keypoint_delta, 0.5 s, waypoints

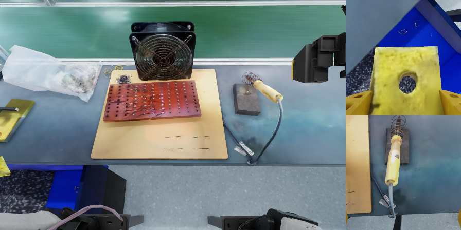R 281 242 221, 3 87 48, 100 -1 -5, 94. L -490 426 89, 12 99 7, 72 -4 -69, 53. Camera 553, -1 88 48, 100 1 0

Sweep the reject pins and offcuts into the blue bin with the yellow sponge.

R500500500500500500500500500 L497497500478499543536494488
